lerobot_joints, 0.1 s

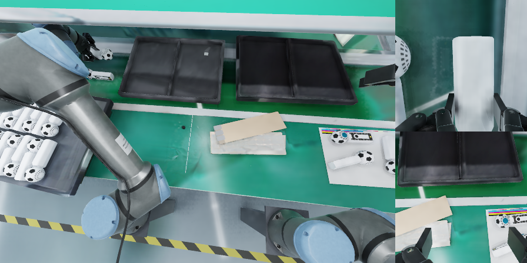R joints -73 -54 -113 -78 82 15, 367 -372 415, 44 -2 -90, -1 -100 2, 87. L joints -50 -133 -76 -43 76 -53, 748 665 77, 38 0 -93, 93 0 38, 45. Camera 82 5 760, 36 9 -93, 11 -99 -5
{"right_j1.pos": -73.3, "right_j2.pos": -54.2, "right_j3.pos": -113.1, "right_j4.pos": -77.6, "right_j5.pos": 81.8, "right_j6.pos": 14.8, "right_grip.pos": 99, "left_j1.pos": -50.5, "left_j2.pos": -133.4, "left_j3.pos": -76.1, "left_j4.pos": -43.2, "left_j5.pos": 76.3, "left_j6.pos": -53.3, "left_grip.pos": 51}

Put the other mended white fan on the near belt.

{"right_j1.pos": -73.3, "right_j2.pos": -54.2, "right_j3.pos": -113.1, "right_j4.pos": -77.6, "right_j5.pos": 81.8, "right_j6.pos": 14.8, "right_grip.pos": 99, "left_j1.pos": -49.4, "left_j2.pos": -133.2, "left_j3.pos": -76.4, "left_j4.pos": -43.5, "left_j5.pos": 75.9, "left_j6.pos": -52.2, "left_grip.pos": 5}
